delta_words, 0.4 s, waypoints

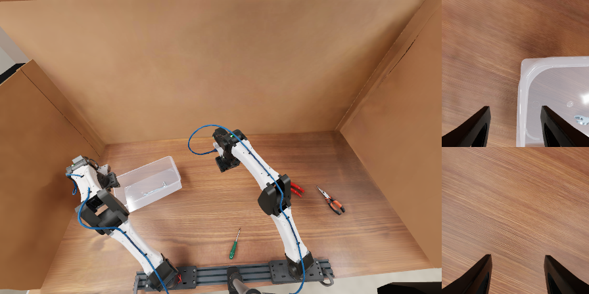R 0 741 459, -13 99 9, 89 8 46, 46. L -563 808 400, -1 98 17, 88 -7 46, 45. Camera 900, -2 78 62, 100 3 0

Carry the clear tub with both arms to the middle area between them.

R right 0 tipaway 0 close 1 L right 2 down 3 near 2 tipnear 1 open 1
